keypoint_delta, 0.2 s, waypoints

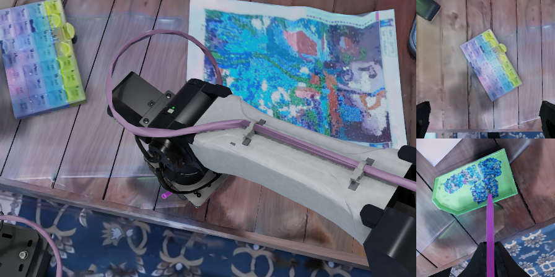R 15 651 161, 0 100 -1, 74 -1 -67, 6. L -280 400 350, 11 89 44, 98 -2 -21, 90. Camera 717, 7 94 33, 100 -8 0

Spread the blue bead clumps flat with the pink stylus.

R504503505504500494494500500 L500500500
